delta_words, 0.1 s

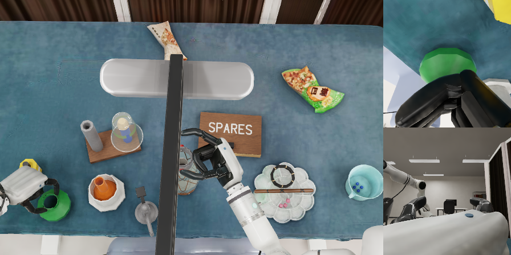R -17 891 345, -87 -50 -1, -1 -1 100, 79, tips -1 83 135, -11 152 147, -18 70 92, -34 75 80, -51 77 69. L -377 1152 308, 43 87 -25, 50 1 87, 41, tips -1 94 123, 16 131 147, 20 69 88, 37 74 78, 53 77 69. Camera 1209, 0 91 42, 100 0 0

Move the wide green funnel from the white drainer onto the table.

R tipaway 0 open 6t500500500i500500500 L left 1 down 2 away 1 tipaway 0 close 18t500500500i500500500
